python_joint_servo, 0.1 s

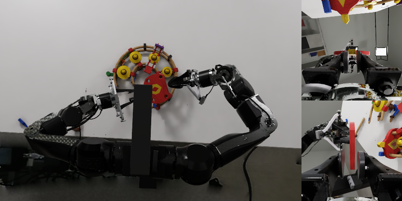R joints 51 52 -67 88 -52 -15 67, 275 -75 239, -25 87 -41, 25 -35 -90, 23. L joints -21 -54 65 101 -23 -19 -27, 238 47 190, 34 -94 -9, 93 33 14, 16. Camera 10 -17 1560, 15 1 -99, 7 -100 0
right.servo_j([0.892, 0.907, -1.176, 1.536, -0.905, -0.261, 1.165])
right.gripper.move(0.023)
left.servo_j([-0.370, -0.942, 1.130, 1.760, -0.400, -0.324, -0.466])
left.gripper.move(0.016)

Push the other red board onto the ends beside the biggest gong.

right.servo_j([0.892, 0.899, -1.176, 1.533, -0.900, -0.267, 1.166])
left.gripper.move(0.000)
